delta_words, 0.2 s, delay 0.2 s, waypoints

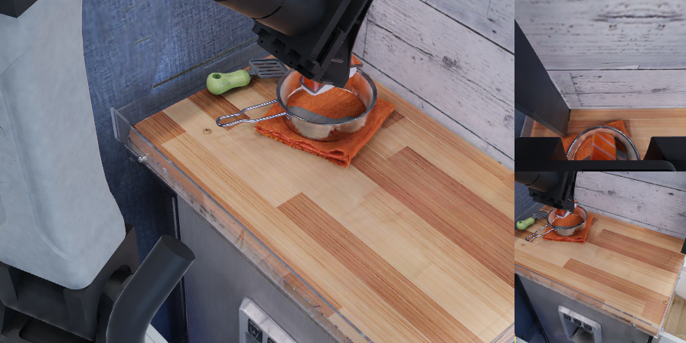R 67 509 644, 59 66 47, 63 -1 -77, 25. Camera 571, 0 71 71, 100 0 0

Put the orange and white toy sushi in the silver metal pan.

R left 1 down 16 near 1 tipleft 1 close 25
